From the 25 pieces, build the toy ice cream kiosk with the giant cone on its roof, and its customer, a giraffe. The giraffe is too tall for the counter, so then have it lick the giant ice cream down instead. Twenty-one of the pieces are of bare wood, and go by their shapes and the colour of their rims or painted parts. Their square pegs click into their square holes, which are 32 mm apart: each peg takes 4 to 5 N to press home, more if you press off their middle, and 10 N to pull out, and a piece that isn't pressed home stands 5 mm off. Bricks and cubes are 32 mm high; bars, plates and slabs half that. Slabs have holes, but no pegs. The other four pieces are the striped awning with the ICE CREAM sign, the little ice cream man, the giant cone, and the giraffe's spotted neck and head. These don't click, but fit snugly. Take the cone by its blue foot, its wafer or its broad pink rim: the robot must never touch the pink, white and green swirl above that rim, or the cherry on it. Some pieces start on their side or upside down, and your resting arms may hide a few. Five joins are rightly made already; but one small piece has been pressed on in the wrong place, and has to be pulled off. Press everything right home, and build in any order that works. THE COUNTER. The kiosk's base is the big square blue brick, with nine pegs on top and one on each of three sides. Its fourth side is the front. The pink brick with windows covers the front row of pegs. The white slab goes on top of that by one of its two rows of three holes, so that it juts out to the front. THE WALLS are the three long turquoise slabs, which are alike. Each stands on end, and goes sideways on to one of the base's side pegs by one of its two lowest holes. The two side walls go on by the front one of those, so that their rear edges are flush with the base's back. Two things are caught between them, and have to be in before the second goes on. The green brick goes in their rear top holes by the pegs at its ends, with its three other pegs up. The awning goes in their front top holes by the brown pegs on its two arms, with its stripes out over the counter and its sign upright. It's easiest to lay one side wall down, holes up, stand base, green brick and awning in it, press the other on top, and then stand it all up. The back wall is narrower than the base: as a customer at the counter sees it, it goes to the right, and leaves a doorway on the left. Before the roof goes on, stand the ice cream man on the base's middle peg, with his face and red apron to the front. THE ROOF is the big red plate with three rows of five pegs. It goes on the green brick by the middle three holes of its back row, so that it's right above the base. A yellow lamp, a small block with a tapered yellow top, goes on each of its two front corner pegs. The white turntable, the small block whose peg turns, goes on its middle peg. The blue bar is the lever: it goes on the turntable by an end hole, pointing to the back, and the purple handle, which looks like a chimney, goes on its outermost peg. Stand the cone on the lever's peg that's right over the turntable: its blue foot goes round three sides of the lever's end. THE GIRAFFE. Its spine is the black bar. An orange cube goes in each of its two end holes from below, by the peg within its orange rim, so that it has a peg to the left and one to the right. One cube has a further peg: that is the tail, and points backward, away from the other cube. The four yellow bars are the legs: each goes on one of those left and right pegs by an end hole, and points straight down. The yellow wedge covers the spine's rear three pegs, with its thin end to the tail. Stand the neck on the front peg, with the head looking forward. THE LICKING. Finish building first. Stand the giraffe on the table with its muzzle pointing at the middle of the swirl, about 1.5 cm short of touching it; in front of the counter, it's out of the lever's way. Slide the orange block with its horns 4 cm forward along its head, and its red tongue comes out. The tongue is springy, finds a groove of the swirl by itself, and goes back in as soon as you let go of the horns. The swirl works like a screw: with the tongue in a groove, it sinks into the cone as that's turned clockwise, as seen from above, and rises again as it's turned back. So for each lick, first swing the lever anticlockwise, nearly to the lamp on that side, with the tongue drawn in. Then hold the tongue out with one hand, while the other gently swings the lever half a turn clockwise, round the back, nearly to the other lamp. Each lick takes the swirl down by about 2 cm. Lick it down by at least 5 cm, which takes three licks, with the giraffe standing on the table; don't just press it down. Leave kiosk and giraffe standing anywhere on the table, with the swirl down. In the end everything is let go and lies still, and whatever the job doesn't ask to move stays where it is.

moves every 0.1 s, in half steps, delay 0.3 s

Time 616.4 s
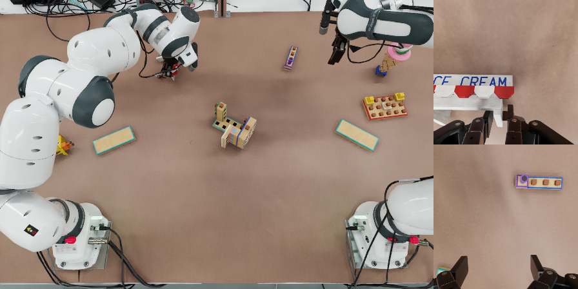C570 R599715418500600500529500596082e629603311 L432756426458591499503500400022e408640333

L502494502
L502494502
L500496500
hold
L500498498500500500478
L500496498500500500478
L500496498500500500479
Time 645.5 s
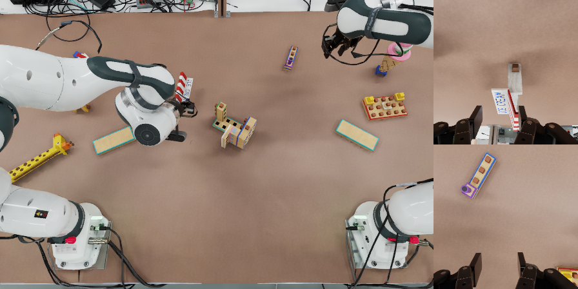C570 R599715418499600499597501523050e627602310 L457737383511571569401501516051e385602302

L498502504
L498502504
L498502504
L498502504
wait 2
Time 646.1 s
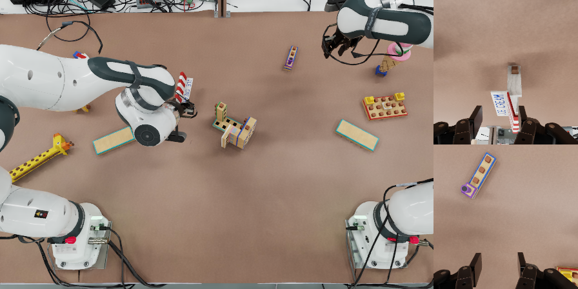C570 R599715418499600499597501523050e627602310 L457737383511571570401500515051e385602302

hold
hold
hold
hold
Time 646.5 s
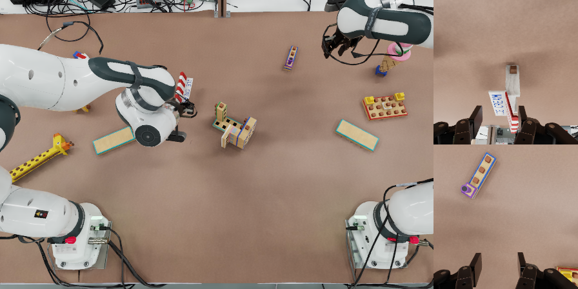C570 R599715418499600499597501523050e627602310 L457737383510571570401500515051e385603303

hold
hold
hold
L494510496
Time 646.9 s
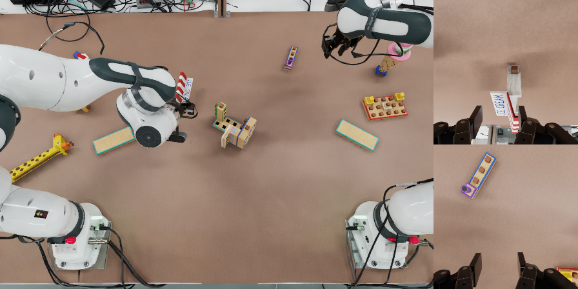C570 R599715418499600499597501523050e627602310 L457737383511570570401500515051e385603303

L492520490
L490528484
L488534482
L486536482
L486536482
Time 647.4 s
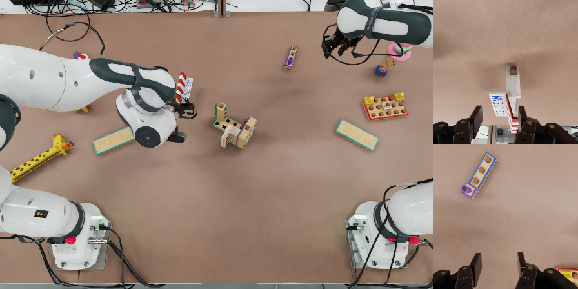C570 R599715418499600499597501523050e627602310 L457739383511570570401500515051e385603304

L484538484
L484540486
L488530490
L490528498
